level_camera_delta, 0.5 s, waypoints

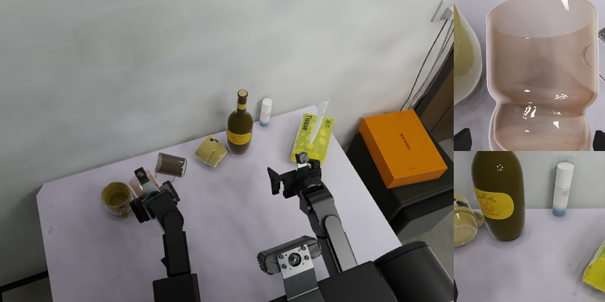R 193 1030 616, -36 36 86, 93 2 37, 99. L -195 1136 556, -29 82 49, 83 -4 55, 82. Camera 1188, 2 84 54, 100 -2 0

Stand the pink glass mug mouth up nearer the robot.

L498519511499501500501
